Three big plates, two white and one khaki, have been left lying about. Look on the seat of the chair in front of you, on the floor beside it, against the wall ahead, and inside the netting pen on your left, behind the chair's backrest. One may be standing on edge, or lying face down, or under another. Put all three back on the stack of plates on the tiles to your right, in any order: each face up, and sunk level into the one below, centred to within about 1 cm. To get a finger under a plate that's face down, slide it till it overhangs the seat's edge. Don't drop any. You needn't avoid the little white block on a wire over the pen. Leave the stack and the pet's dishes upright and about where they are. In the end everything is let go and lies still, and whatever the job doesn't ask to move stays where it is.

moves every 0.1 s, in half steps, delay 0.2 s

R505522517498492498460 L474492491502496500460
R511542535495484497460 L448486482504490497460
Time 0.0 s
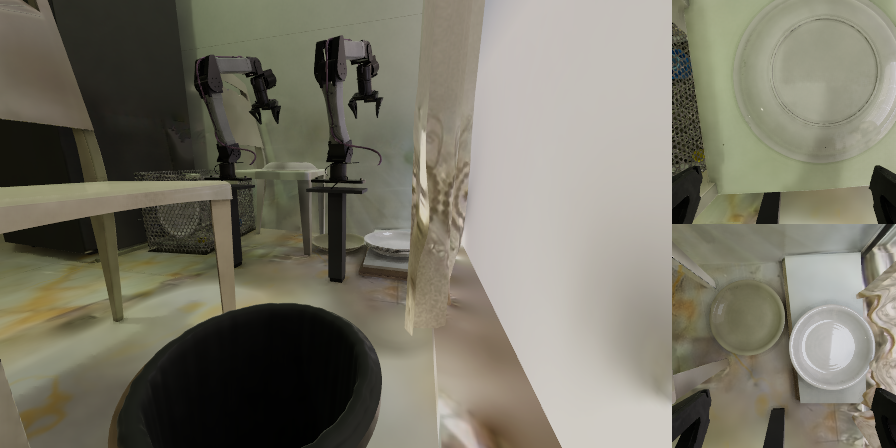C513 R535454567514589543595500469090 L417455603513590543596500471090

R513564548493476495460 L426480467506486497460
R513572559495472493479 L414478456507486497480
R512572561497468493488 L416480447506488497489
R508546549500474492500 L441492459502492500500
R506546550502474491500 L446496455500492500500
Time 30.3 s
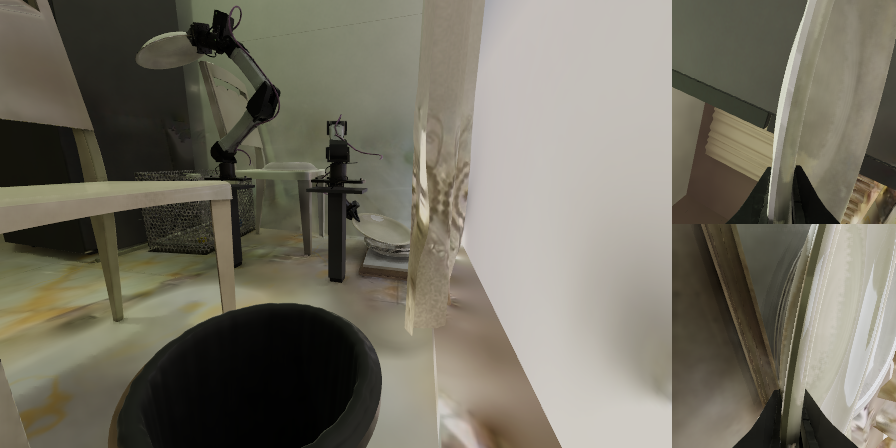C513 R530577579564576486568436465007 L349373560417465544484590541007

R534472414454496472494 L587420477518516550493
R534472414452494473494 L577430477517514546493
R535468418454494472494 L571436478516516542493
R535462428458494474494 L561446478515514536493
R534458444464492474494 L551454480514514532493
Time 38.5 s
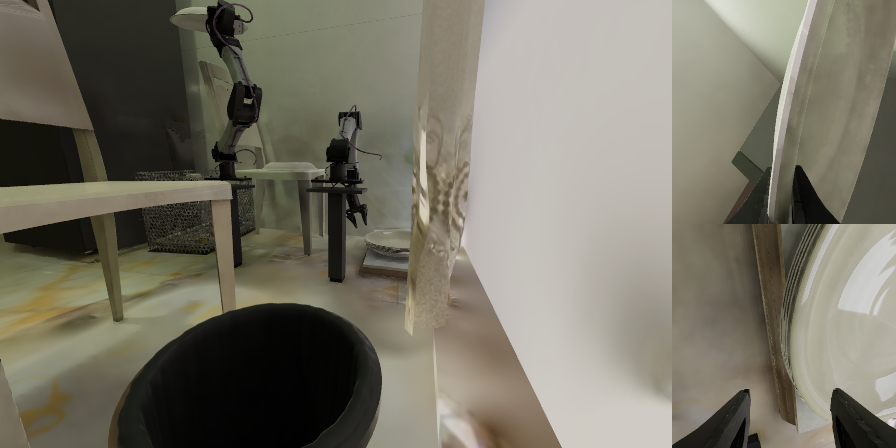C513 R532579567531594486590466472044 L378356558464431563473572564007

R508474486496492499495 L505500503498510502493
R513448471492486500495 L510498508496520503493
R511424463490478500500 L513500516494528503493
R509414464487470498500 L515502524493530503493
R503414463485466499500 L510506531491530504493
R499444464485472497500 L506506531490522502493
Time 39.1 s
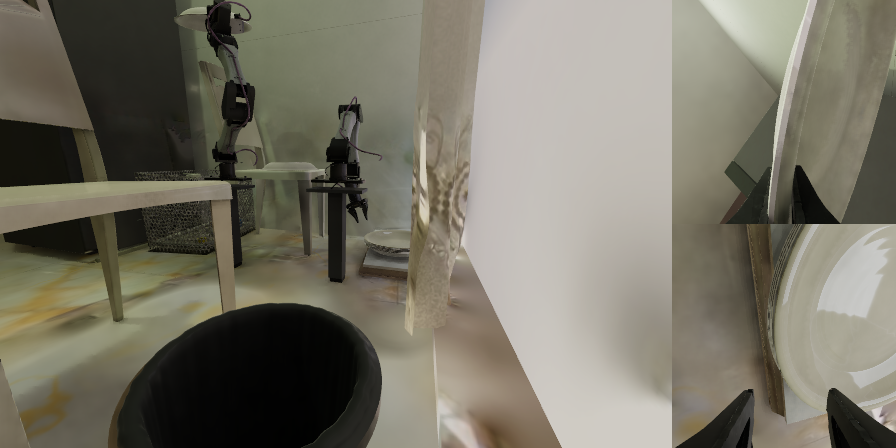C513 R533570566532594489591466477040 L380356558472431566479572566007

R492444467485470497500 L508510539488524502493
R484442469483466495500 L508512543486526503493
R480432469484462493500 L513514544484532501493
R475422478488458490500 L520518551482536501493
R471424477488458490500 L521520555480534502493
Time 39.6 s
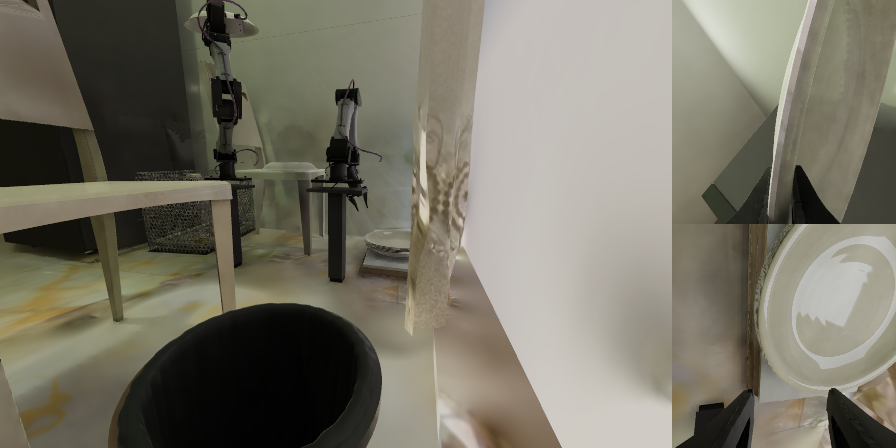C513 R533555564535594494593465493040 L382356562485433573490574566007

R472434473486462491500 L521522553480530502493
R470434471486462489500 L525526556478534502493
R468434470485460487500 L531530557476534503493
R472442469483464487500 L530528551478530504493
R470440471485462487500 L535530552476530503493
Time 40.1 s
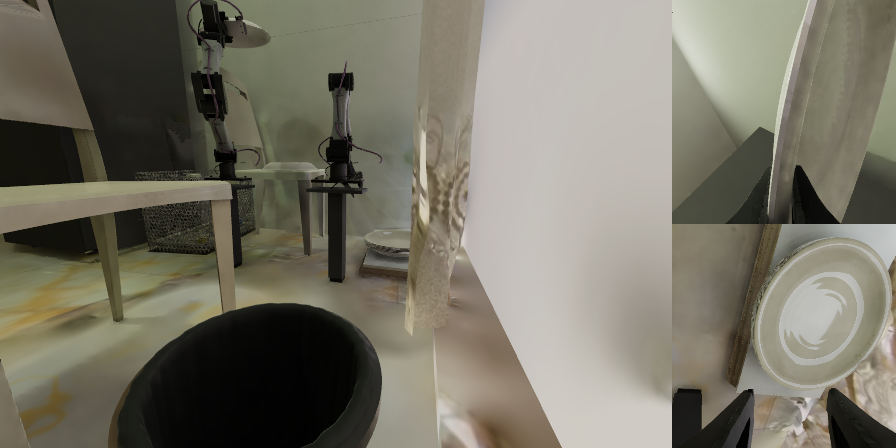C513 R526539565540592505590460514040 L386358571502440580504580560007

R470440469487462486500 L539532555476534501493
R473448468487464486500 L537528546478530502493
R474444470489464486500 L544536550475534499493
R472442471489462484500 L548540550473536497493
R476452472489466484500 L545534540477532496493
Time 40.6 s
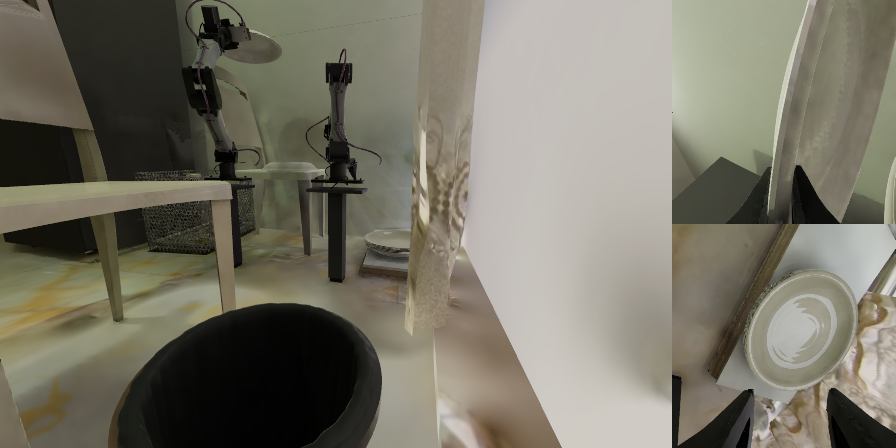C513 R519524565542589517582454534040 L391363582518452586513588547007

R476444480493466483500 L539538541475526497493
R477438486497464482500 L539540543473526495493
R476440492497468484500 L541534535476526494493
R475430499503466485500 L545538534474526493493
R474428501503466483500 L547542534472528491493
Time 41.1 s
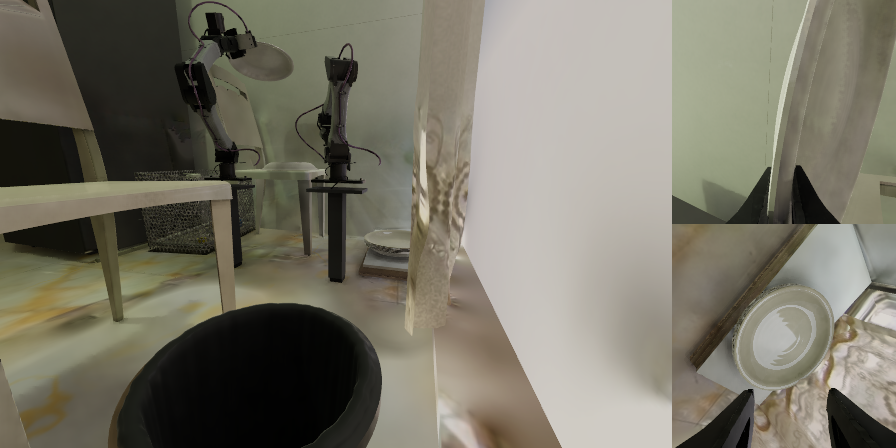C513 R512513562542586528569449551040 L399372593532467589521594527007

R475434499503468485500 L542536526474524493493
R476428501505466485500 L542538526472522491493
R476426501505466485500 L546542526471524489493
R476430501505468485500 L544536516475524489493
R474426503507468484500 L544538516473522489493
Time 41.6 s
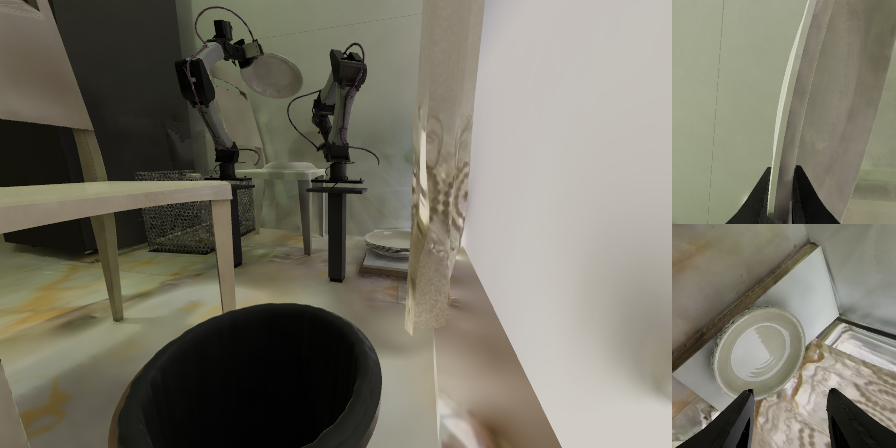C513 R506499563538582543555443561040 L406381604543484589526596505007

R474424503509466484500 L544542516471522487493
R476428503509468484500 L545540512471522487493
R474422505513468485500 L545544514469520486493
R473420505513468485500 L547546513467520486493
R475424507513470485500 L546540507469520486493
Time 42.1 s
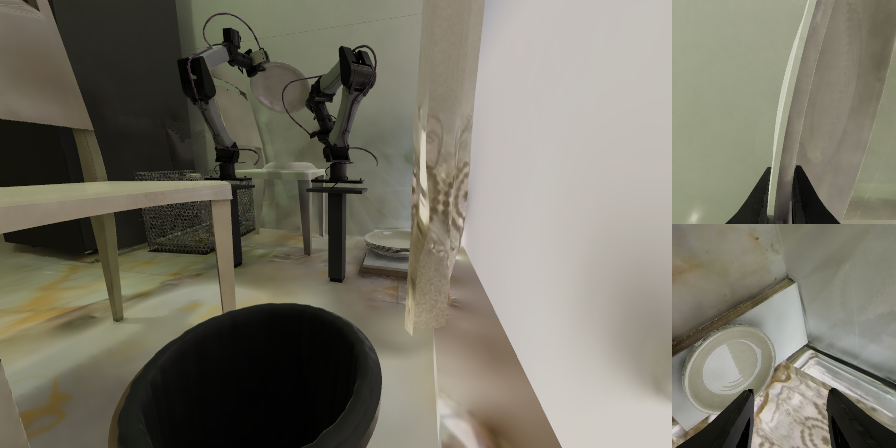C513 R499484564531576557538435566040 L413391612550499586530594484007

R473418509516470487500 L542542508466520484493
R471418510518470486500 L544540504466518484493
R469420510518472486500 L543534500468518484493
R468416512520472486500 L546534495468520482493
R468414514520472486500 L544532494468518482493
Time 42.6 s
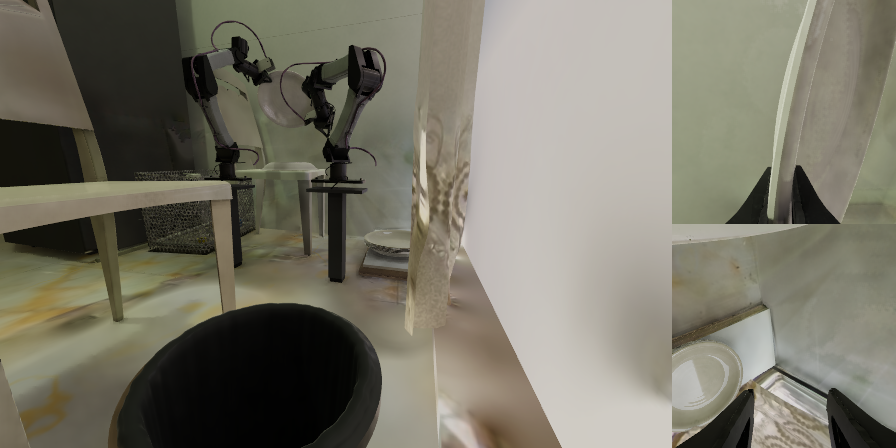C513 R493469564521568570522427565040 L419403618555514582534586462007

R467414517522474488500 L543530492468518480493
R472424514520478490500 L549538492461518479493
R474434513518482490500 L554546494455518476493
R482454514513490493500 L558552493450518475493
R487468515511494496500 L557554489446516474493
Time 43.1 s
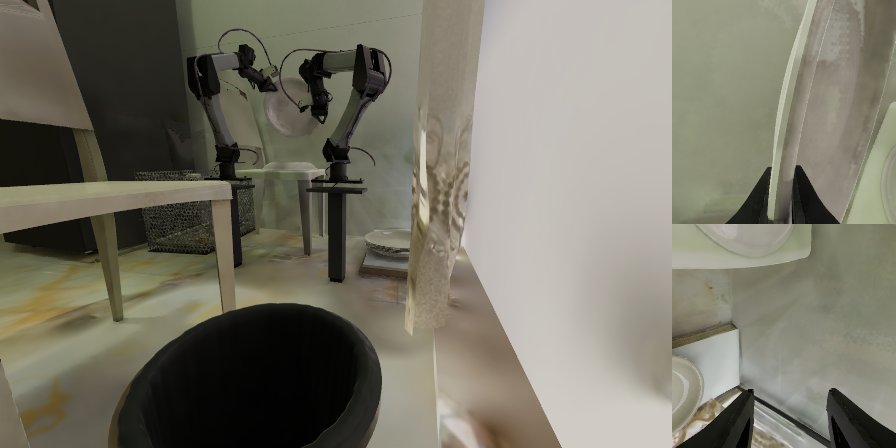C513 R487455565511560580507420559040 L424412622560527576538574444007

R491482514508498498500 L554550483446514472493
R492486514506500499500 L553546479445512470493
R492486514506500501500 L553544478443512470493
R492486514506500501500 L554544475441512471493
R492486512506500501500 L554544473439510471493
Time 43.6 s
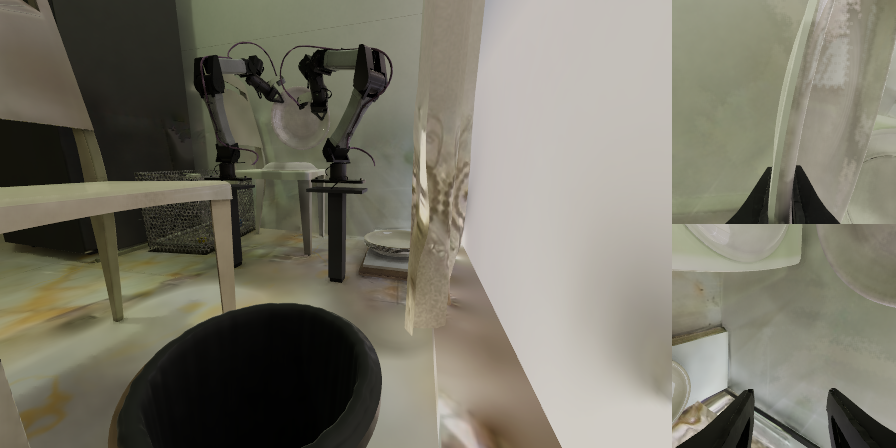C513 R486452565509557581503418557040 L431426626564541565544549425007

R496488509 L553542469439508471493
R497490505 L550538466439508469493
R498496502 L550536464439506469493
L550534462437506469493
L551534459435506470493
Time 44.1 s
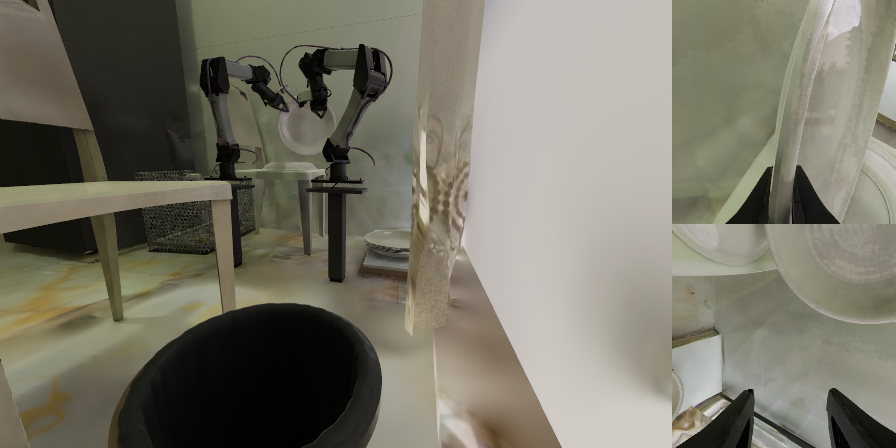C513 R486450567508554584504416554040 L437437628567552553551519416007

L551532457433504470493
L550530454433504470493
L548528452433504470493
L547526450431504471493
L547524450431502471493
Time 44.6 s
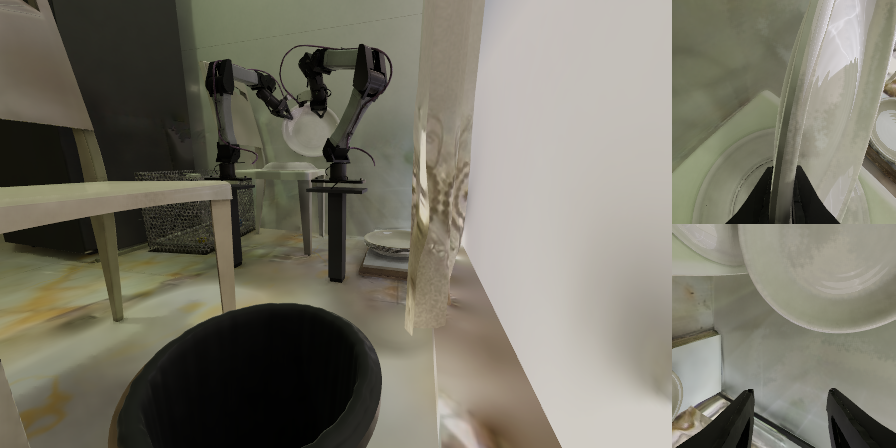C513 R486450567508554584504416554040 L442446630570559541558488419007

L549522448429502471493
L548520444429502471493
L548518444427502471493
L546516444427500471493
L546514442425500472493
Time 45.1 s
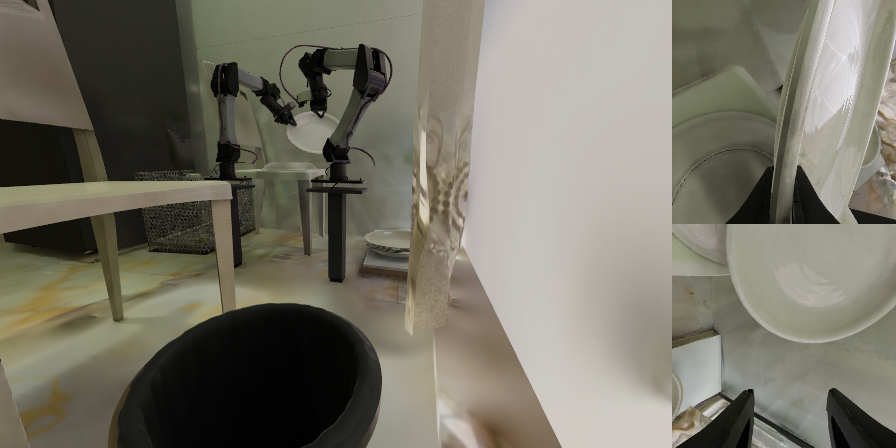C513 R486450567508554584504416554040 L446454630572562530562462431007

L545512440425500472493
L545510440423500472493
L545506438425500472493
L543502439428502473493
L539496437436504476493
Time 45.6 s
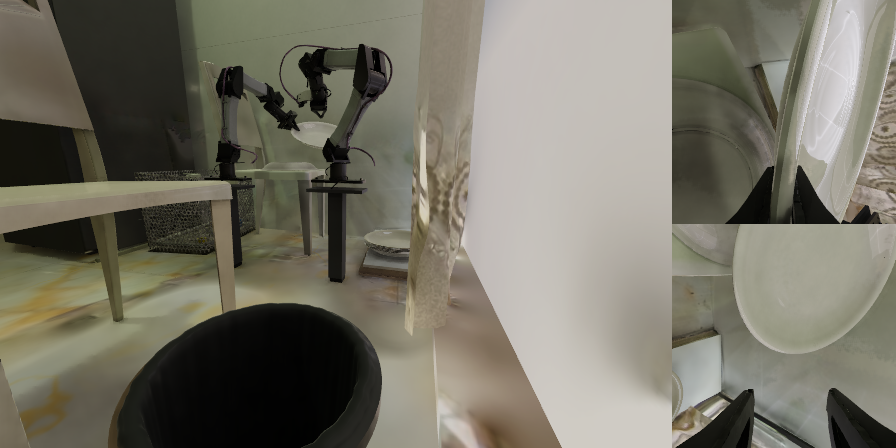C513 R486450567508554584504416554040 L450461630575564518564438454007

L537490438442506477493
L535488438444508476493
L535488438444508476493
L533486439447510478493
L531486439451510479493
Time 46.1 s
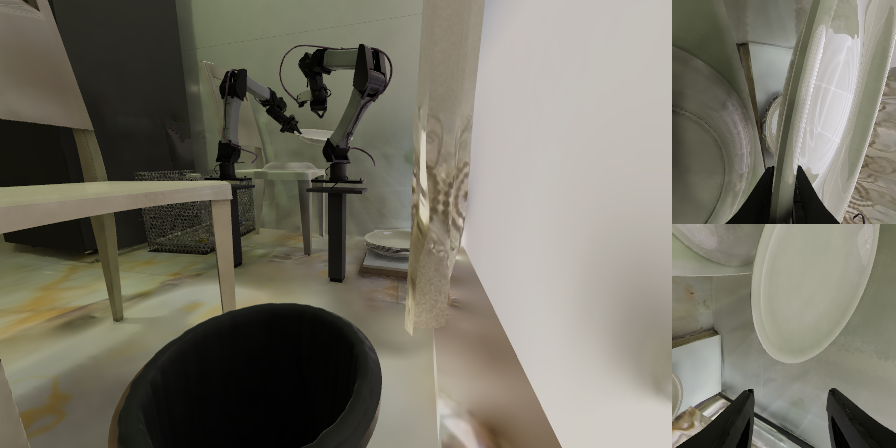C513 R486450567508554584504416554040 L453466630577563509563426478007

L529482439453510481493
L527478438459512479493
L525476438466514480493
L523474439470516481493
L523476439472516481493
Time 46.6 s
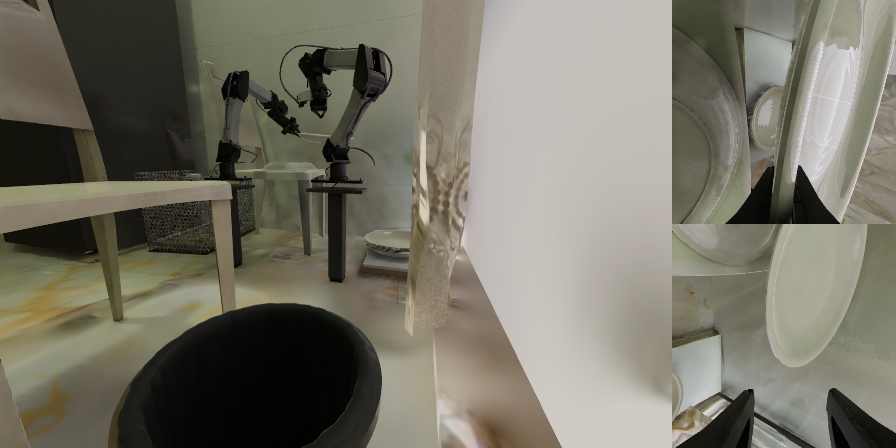C513 R486450567508554583504416554040 L454468630578562505562422490007

L523476439472516481493
L523476439472518481493
L521476443474516483493
L515478450479514484493
L511480463483512485493
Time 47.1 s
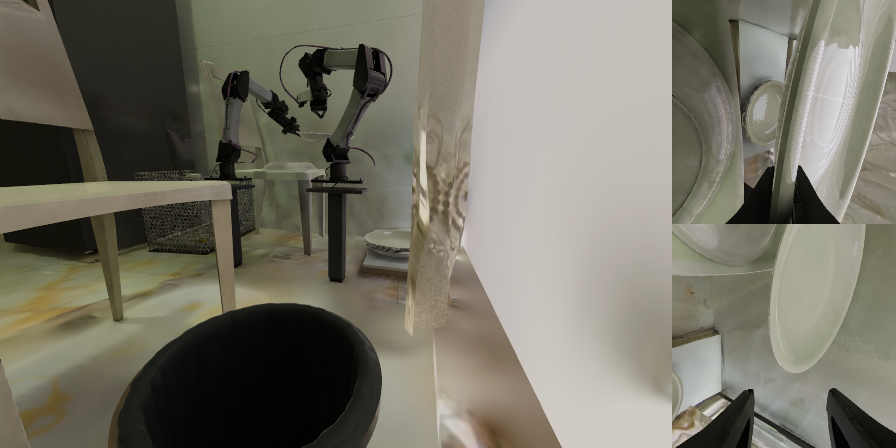C513 R486450567508554583504416554040 L456467627579561502561421493007

L507482474488508488493
L505484483492506489493
L504486491497504493493
L503490495499502494493
L502494500
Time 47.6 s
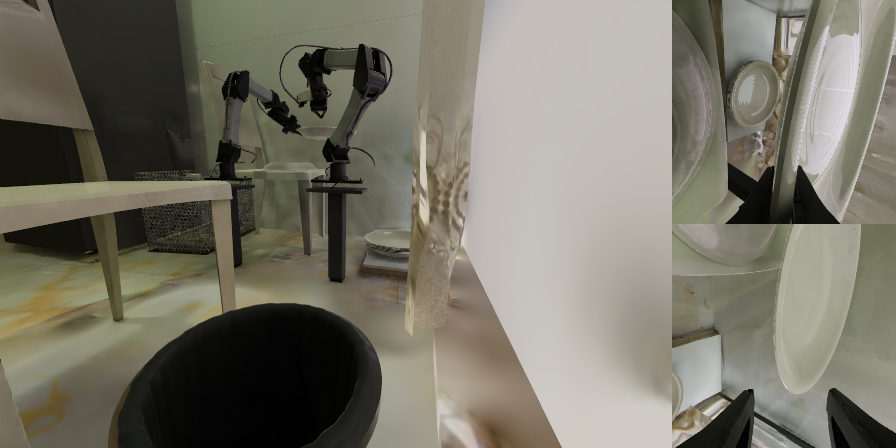C513 R486450567508554583504416554040 L457466622582557493556418497007

hold
hold
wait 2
R499518525498500500500
R497536549494500501500
R496546564492500502500
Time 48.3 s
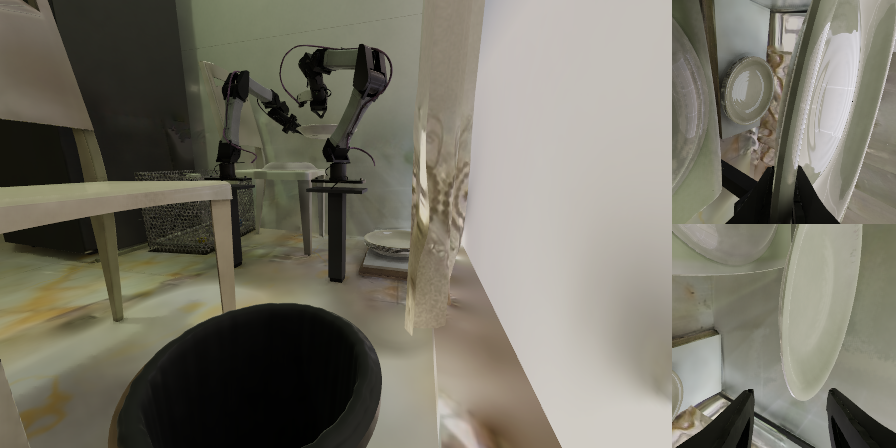C513 R486450567508555583504416554040 L458465622583555492555416497007

R493550571
R490538565501494504500
R493530556505494503500
R492510540509494504500
R493510536507496503500
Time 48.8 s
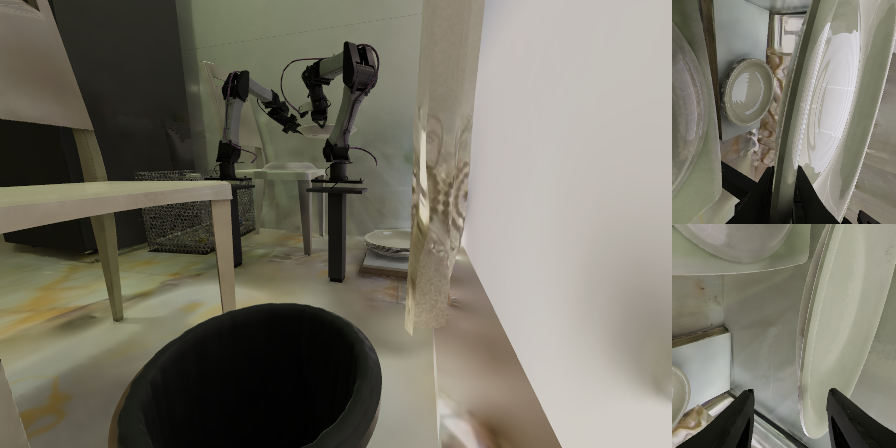C513 R486459576511561579504421561040 L458465622584554492554416497007

R496512533507498503500
R501516535
R502516530
R501512526
R503510524
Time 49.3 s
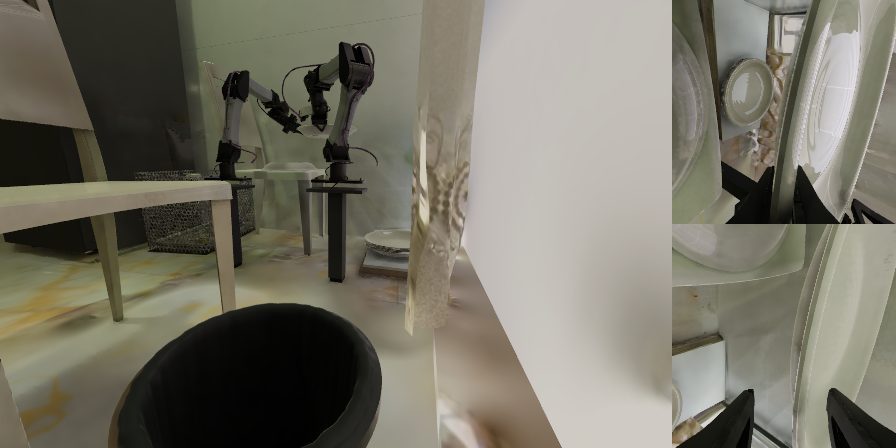C513 R486463583509559580504419559040 L458464622584554492554416497007

R502512522
R504514522
R504514520
R505510515
R504506511
